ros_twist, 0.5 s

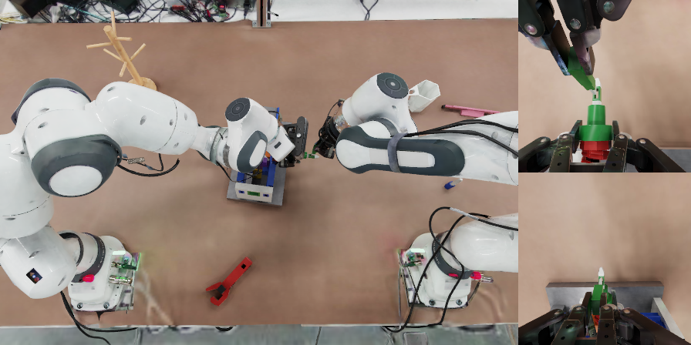R 311 -160 177, 6 26 -96, -99 15 -2, 12. L 318 -103 98, 3 -52 -85, -98 16 -14, 39. Camera -86 22 1039, 34 0 -94, -1 -100 0

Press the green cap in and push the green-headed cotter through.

right_twist: {linear: {x: 0.000, y: 0.000, z: -0.003}, angular: {x: 0.00, y: 0.00, z: 0.00}}
right_gripper: {position: 0.000}
left_twist: {linear: {x: 0.000, y: 0.001, z: 0.000}, angular: {x: 0.00, y: 0.00, z: 0.00}}
left_gripper: {position: 0.000}
